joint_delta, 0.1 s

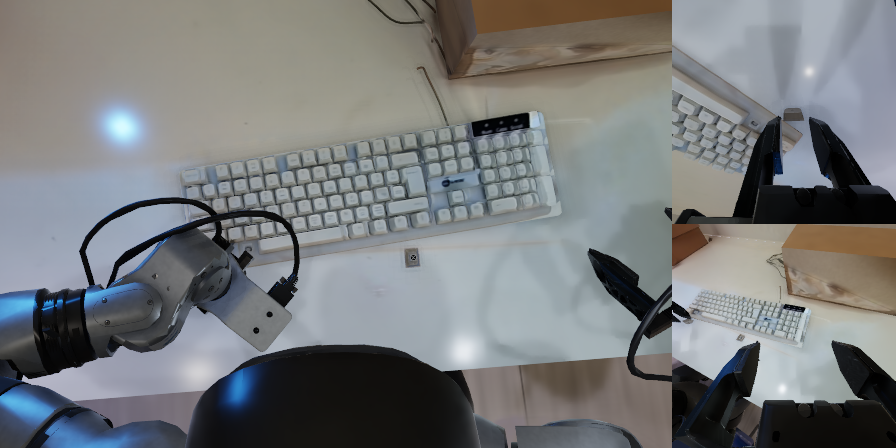R joints 20 -39 -69 -48 29 74 72, 170 -273 170, 73 35 -59, 40 -92 -6, 80. L joints -57 71 -75 -47 24 37 -77, 169 129 27, -1 0 -100, -72 69 1, 29. Camera 105 7 689, 19 -1 -98, -7 -100 0

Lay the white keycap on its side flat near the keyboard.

L508495490512511491512501
